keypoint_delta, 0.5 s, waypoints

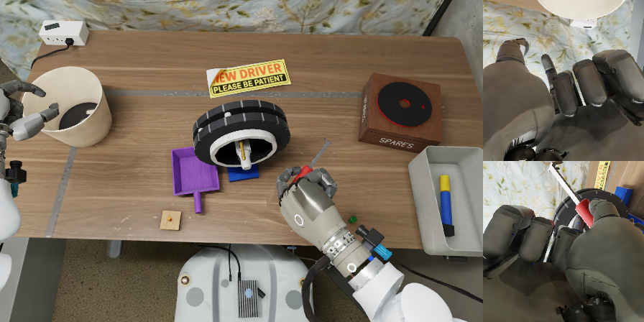R 124 571 227, 28 42 87, 84 33 -43, 17, tips -33 -159 232, -31 -185 232, -9 -152 134, 12 -153 130, 32 -156 123. L -401 530 376, 24 73 64, -74 -29 60, 24, tips -52 152 227, -52 186 228, -23 155 128, -2 156 126, 18 165 120. Camera 823, 0 91 41, 100 0 0

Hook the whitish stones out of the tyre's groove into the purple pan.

R478463511535491494503484506t500500500i500500500 L518477465534491502540483491t500501500i500500500
